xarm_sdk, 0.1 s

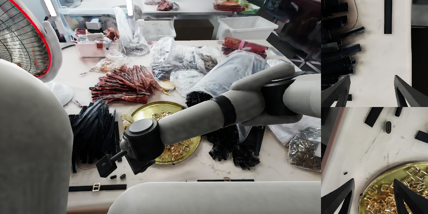R 287 128 99, 2 2 -100, 84 54 3, 52. L 269 450 103, 1 -33 -94, -100 -2 0, 59. Base. Camera 63 63 590, 69 -1 -72, -1 -100 1
right.set_servo_cartesian([287.0, 127.8, 98.8, 178.4, 0.0, 123.0])
right.set_gripper_position(496)
left.set_servo_cartesian([268.9, 450.0, 102.8, -179.7, -19.4, -88.8])
left.set_gripper_position(553)
base.move(0.0, 0.0, 0.0)

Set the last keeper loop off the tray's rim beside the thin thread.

right.set_servo_cartesian([291.3, 111.4, 110.7, 179.6, -0.3, 121.5])
right.set_gripper_position(568)
left.set_servo_cartesian([268.6, 450.2, 102.8, -179.8, -19.4, -88.8])
left.set_gripper_position(563)
